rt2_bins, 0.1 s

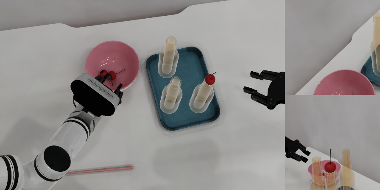R 374 -253 194, 58 75 -31, 79 -61 0, 35. L 449 75 151, 65 -39 -65, -68 -68 -28, 34. Camera 120 57 1033, 31 -6 -95, -18 -98 0

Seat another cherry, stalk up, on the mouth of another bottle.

0 128 128 128 128 128 128 115 129 131 125 136 131 126 116
